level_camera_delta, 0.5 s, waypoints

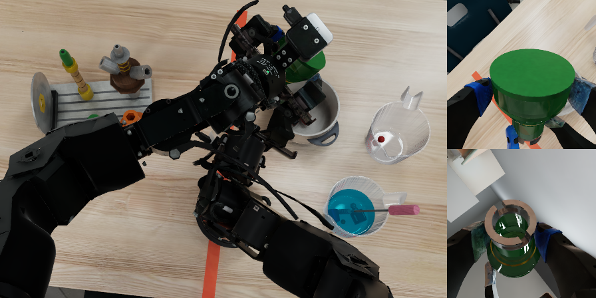R 69 739 347, 36 2 93, -80 -51 32, 40. L 104 690 362, 50 63 59, 62 21 -75, 70. Camera 897, 0 95 31, 100 0 0

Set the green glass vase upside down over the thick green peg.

R497498500499500500521 L501500500501501500484
